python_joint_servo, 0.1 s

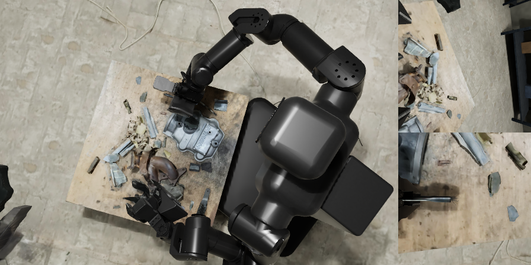R joints -64 -23 106 -82 -127 22 -51, 438 -35 60, 25 6 -97, 21 -98 0, 6. L joints 27 14 28 -153 -3 74 -44, 356 341 273, 78 -19 -59, -25 -97 -2, 105. Camera 224 165 1472, 5 -9 -100, -86 -52 0
right.servo_j([-1.123, -0.400, 1.847, -1.430, -2.225, 0.376, -0.890])
right.gripper.move(0.006)
left.servo_j([0.463, 0.253, 0.488, -2.667, -0.050, 1.290, -0.772])
left.gripper.move(0.105)

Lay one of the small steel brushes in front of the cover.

right.servo_j([-1.139, -0.417, 1.845, -1.470, -2.217, 0.402, -0.893])
right.gripper.move(0.000)
